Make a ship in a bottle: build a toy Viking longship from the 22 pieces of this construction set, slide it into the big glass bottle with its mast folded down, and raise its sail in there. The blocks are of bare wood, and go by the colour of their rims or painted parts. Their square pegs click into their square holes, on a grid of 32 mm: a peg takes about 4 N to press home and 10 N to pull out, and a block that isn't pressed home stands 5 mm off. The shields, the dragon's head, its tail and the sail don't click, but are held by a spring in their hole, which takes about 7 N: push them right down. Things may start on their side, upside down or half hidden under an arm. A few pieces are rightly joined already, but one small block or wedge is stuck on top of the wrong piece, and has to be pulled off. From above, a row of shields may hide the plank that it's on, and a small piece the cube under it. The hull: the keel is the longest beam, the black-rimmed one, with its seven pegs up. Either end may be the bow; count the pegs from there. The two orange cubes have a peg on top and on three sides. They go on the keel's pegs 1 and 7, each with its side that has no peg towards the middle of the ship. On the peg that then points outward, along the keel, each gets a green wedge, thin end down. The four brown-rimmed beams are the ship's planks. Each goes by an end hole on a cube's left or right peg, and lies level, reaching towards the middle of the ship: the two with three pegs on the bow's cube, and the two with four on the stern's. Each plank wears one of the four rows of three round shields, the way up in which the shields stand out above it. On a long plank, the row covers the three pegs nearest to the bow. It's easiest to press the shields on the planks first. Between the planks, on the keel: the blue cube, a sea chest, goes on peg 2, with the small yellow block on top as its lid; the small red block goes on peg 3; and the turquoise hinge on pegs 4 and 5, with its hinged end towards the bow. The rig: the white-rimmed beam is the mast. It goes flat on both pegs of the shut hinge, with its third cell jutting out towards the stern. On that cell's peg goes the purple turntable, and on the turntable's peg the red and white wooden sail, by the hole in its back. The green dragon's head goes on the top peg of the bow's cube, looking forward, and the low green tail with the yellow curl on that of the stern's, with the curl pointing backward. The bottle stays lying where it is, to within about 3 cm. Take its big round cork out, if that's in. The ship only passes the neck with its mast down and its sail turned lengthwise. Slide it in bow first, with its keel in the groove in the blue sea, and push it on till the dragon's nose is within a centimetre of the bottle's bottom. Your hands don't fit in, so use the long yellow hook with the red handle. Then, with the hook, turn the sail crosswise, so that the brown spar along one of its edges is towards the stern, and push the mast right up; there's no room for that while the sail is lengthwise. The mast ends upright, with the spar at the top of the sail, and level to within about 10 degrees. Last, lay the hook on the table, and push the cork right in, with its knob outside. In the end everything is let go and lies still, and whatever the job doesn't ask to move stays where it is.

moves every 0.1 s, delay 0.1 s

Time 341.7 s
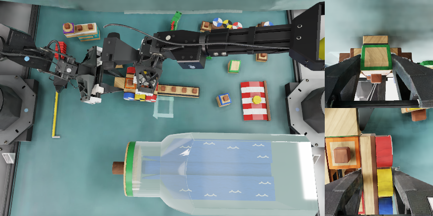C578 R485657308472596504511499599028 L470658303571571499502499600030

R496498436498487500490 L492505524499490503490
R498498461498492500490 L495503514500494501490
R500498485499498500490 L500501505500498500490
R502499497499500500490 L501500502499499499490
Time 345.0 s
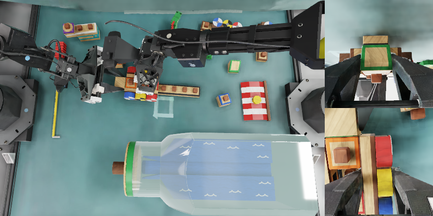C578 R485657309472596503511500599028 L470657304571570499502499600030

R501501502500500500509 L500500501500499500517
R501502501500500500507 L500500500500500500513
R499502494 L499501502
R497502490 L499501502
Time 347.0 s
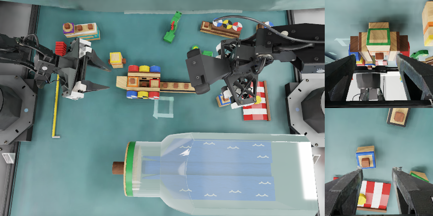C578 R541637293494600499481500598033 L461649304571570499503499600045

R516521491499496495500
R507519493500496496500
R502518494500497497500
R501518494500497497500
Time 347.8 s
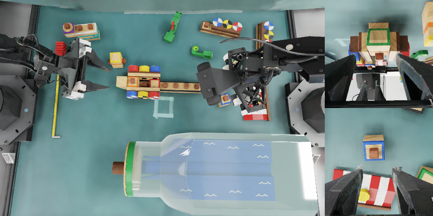C578 R547643291496600499477500597033 L461649304571570499502499600045

R502510496500499496500
R502509496499499496500
R502506496
R501503498
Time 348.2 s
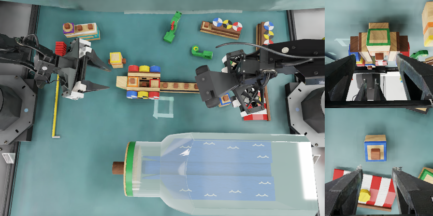C578 R547644291499600499475500597033 L461649304571570499502499600045

R500502498
R501501499
hold
hold
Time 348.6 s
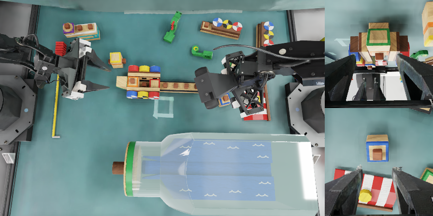C578 R547645290500600499475501597033 L461649304571570499502499600045

hold
R499514500
R498529500501499500500
R499532500
R500527500
R501516500
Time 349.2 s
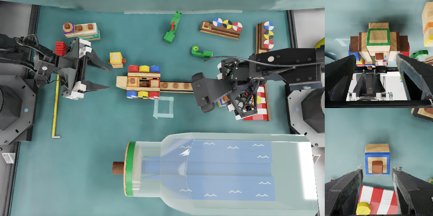C578 R546653290500600499474501597033 L461649304571570499502499600045

R501508500
R501503501
R502502500
R502501501
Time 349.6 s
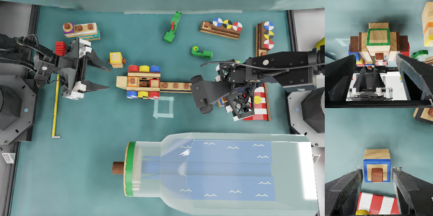C578 R546656290500600499474501597033 L461649304571570499502499600045

R502501500
hold
hold
R499500500500501501468
R500500500500500501468
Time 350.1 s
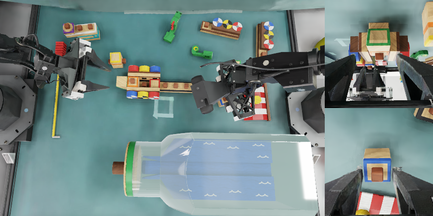C578 R547656290500600499474501597026 L461649304571570499502499600045

R500500500500500500482
R500500500500500500489
R500500500500500500489
R500499500500500500489
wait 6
R499487500 L500497514500491500500
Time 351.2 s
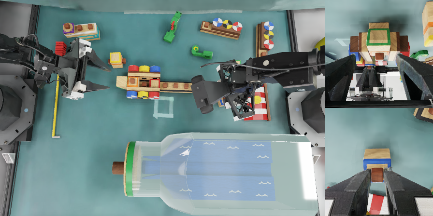C578 R547656290500600499475501597013 L461649304571570499503499600045

R497474501 L501493528500482499500
R481462503500501501490 L496488548499469499500
R466457505500503502490 L493484560497460498500
R450462507500505503490 L482479570494449497500
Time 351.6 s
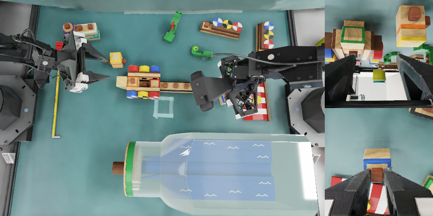C578 R545648291501600499475501597013 L460647314569571515477501597045

R441470509500506502490 L470478574491442497500
R438478510500507501490 L458479566487438496500
R437480511501507501490 L449481555484437495500
R440482512501507501490 L446485535480439495500
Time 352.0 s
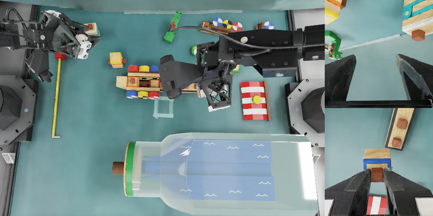C578 R525638293500600500482500598013 L448641336547574548420513558045

R442483512501507502490 L445489519477440494500
R445485512500507502490 L450491498472442492500
R447485513500507502490 L456491484469444491500
R451487513501508502490 L469490472468451490500
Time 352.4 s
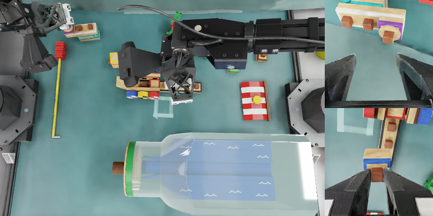C578 R506633296500600500490500599013 L429638340514587547405525483045

R453488513501508502490 L480489465469457490500
R459490512500507503490 L491488467475468491500
R466492511500506503490 L495488471479475493500
R476503510501505503490 L499490484488486496500
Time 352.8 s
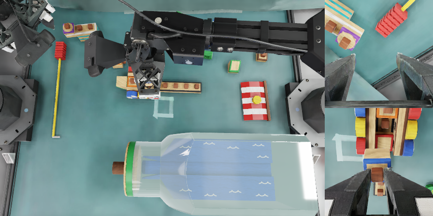C578 R490632299500600501499499600013 L421635328507599516431516429045

R484515507501504502490 L501493494495494498500
R491518507500503501490 L503495501
R494517507499503501490 L503496502
R497514507498503501490 L504496503
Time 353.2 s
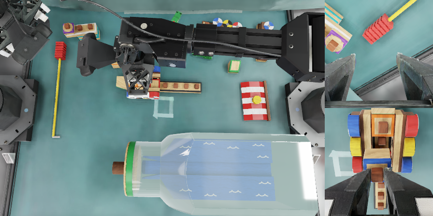C578 R487638300500600501502499600013 L421634326507599511435513426045

R498513508 L503496503
R499508507 L503497503
R499502505 L501499501
R499497504
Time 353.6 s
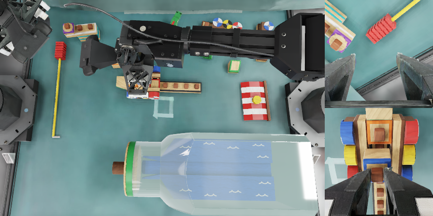C578 R487643301501600499503501600013 L422633326508599512435514425045

R498497503
R498496504
R498496504
R499496503
R498496503
R499496502
R498496500
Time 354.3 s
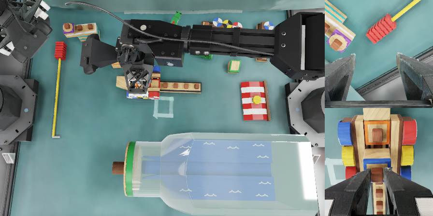C578 R487643302500600499504501600013 L422633326508599512435514425045

R499497500
R498496500
R499496500
R499498499
R499498500
R500497500
R500497500
R500498500
R500498500
R500498500
R500498500
R500498500
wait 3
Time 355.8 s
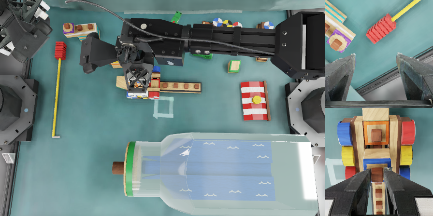C578 R486643302500600499504501600013 L422633326508599512435514425045

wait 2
R501501500500500498490
R502502499501499497490
R502505500
R501509499
R501510499
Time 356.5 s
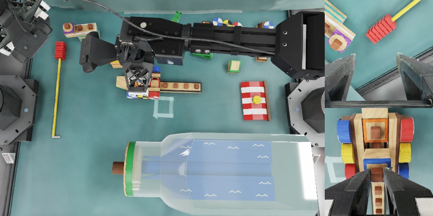C578 R487642302500600500504500600013 L422633326508599512435514425045

R501509499
R501509498
R501509498
R501509498
R501509498
R502509498
R501508499
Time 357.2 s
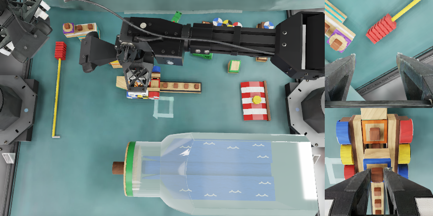C578 R487642303500600500504500600013 L422633326508599512435514425045

R501506498
R501503498
hold
hold
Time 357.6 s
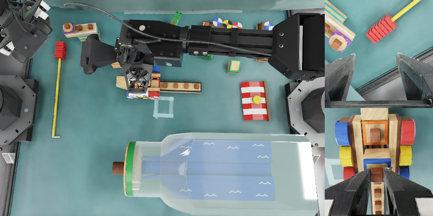C578 R487644302502600500504500600013 L422633326508599512435514425045

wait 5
R500502499
R500505500
R500507500
R499509500
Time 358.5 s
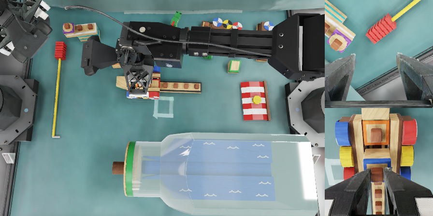C578 R487645302502600500504500600013 L422633326508599512435514425045

R499506500
R500506501
R499506501
R499506500
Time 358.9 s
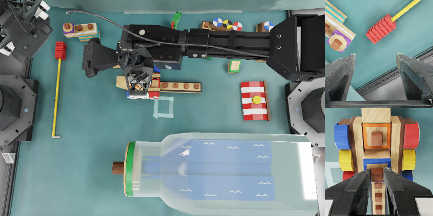C578 R487647302502600500503500600013 L422633326508599512435514425045

R499504500
R500502501
hold
hold
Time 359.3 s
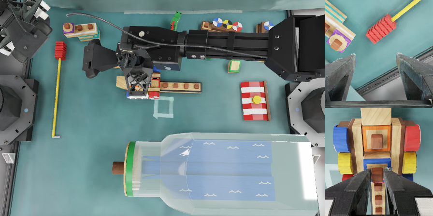C578 R487648302502600500503500600013 L422633326508599512435514425045

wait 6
R499499500
R499499501500501501490
hold
hold
hold
R499498501
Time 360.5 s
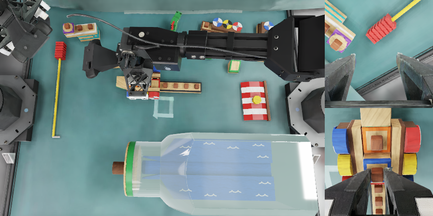C578 R486648302502600500504500600013 L422633326508599512435514425045

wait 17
R500501500
R500503500
R500504500
R501506500
R502509499
R502510499500499500490
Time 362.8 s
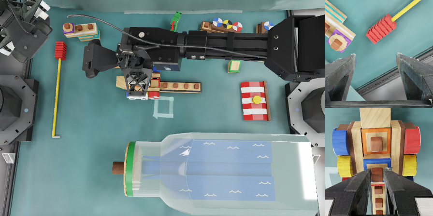C578 R486649302501600500504500600013 L422633326508599512435514425045

R502511499
R503512499500499498490
R503511500
R504514500
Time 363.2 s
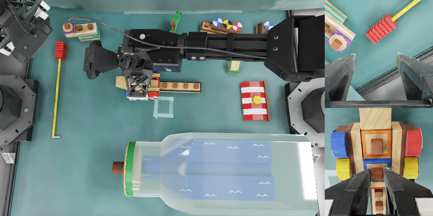C578 R486650302500600500504500600013 L422633326508599512435514425045

R505516499500499497490
R505517499500499496490
R507518499500499496490
R507520499500499496490
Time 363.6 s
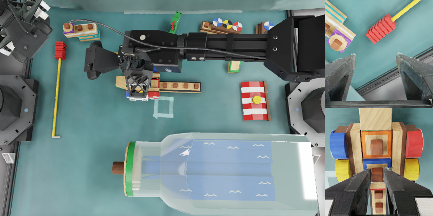C578 R486651302500600500504500600013 L422633326508599512435514425045

R508522500500500495490
R509523500500500495490
R509524500500499494490
R510524499499499494490
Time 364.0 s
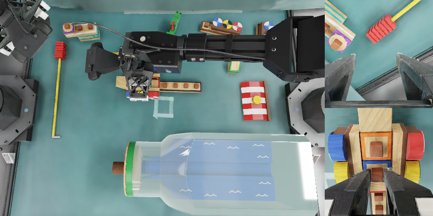C578 R486652302500600501504499600013 L422633326508599512435514425045

R510526499499499494490
R500500500500500500490
R500500500
R502503500
R502504500
R501503500500500499514
R501503500500500499514
R501503500500500499511
R501503499
